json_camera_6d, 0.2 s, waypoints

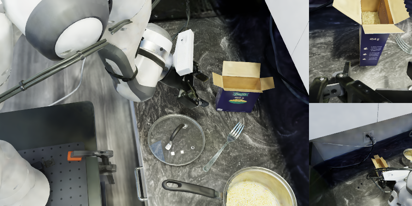R 155 -31 1040, 78 38 49, -8 84 -54, 88. Camera 943, 0 -53 -85
{"arm": {"position": [0.155, -0.031, 1.040], "rotation": [0.616, -0.384, -0.688, -0.077, 0.840, -0.538], "gripper": 0.088}}

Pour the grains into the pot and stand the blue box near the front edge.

{"arm": {"position": [0.162, -0.037, 1.039], "rotation": [0.596, -0.394, -0.699, -0.066, 0.844, -0.533], "gripper": 0.088}}
